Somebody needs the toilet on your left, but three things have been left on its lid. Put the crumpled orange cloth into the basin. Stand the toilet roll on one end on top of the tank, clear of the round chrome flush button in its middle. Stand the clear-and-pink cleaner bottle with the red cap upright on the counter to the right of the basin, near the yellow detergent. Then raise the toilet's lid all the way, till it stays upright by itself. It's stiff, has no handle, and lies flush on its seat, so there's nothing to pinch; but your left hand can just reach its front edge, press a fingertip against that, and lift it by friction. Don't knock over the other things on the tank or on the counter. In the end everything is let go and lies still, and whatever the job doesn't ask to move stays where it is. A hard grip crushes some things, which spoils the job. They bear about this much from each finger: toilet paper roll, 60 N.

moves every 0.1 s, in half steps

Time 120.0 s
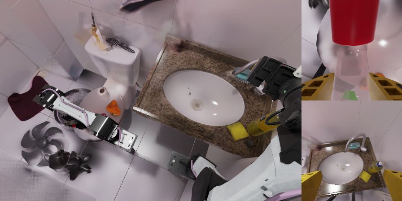C569 R577595300540563567586501448094 L387805325503600501480499598049

L509504495
L507504496
L505504497
L503504498
L503504498
L503504498
L503504498
L503504498
L503504498
L503504498
L505504497
L505504497
L505504497
L505504497
L505504497
L500490512502506503490
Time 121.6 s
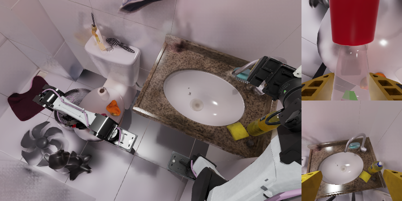C569 R577595300540563567586501448094 L387805325504600501480500598049

L493476525502512508490
L486444552507522517490
L471414581512532525490
L451382611520540535490
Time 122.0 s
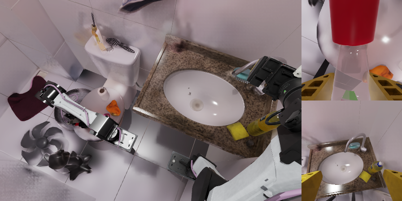C569 R577595300540563567586501448094 L393800328503600501489499599049

L431400600520532535490
L433396601524532537490
L458394598523536535490
L482378601521540536490
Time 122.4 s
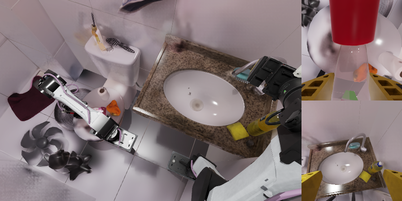C569 R577595300540563567586501448094 L388787340490599511505490599049

L493366612522546538490
L477394596522534534490
L472388595525532536490
L486382591526534538490
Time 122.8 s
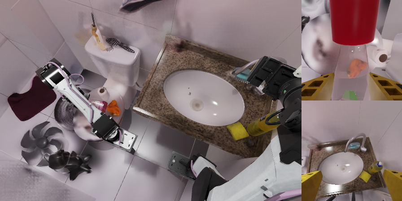C569 R577595300540563567586501448094 L391773352482596521524484596049

L508362594526540538490
L522348610530546540490
L499380595527534535490
L501378590530532536490
